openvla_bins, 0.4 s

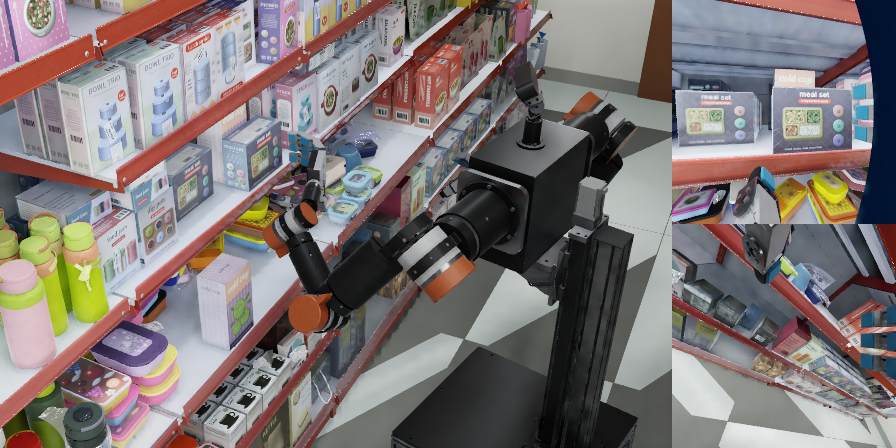R 401 -129 3145, -63 44 64, -49 42 -77, 141, tips -102 -34 150, -164 -200 127, -135 -219 125, -105 -237 123. L -158 -125 2510, -98 -7 20, 16 -88 46, 140, tips -104 37 147, -153 200 130, -125 219 128, -92 230 129. Base. Head 30 30. Camera 1256, 0 -85 -52

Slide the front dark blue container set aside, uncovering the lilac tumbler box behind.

128 128 128 128 128 128 254 128 128 128 128 128 128 128 128 128 128 128 128 142 76 146 128 123 127 250 128 128 128 128 128 128 128 128 128 128 128 128 128 128 128 128 128
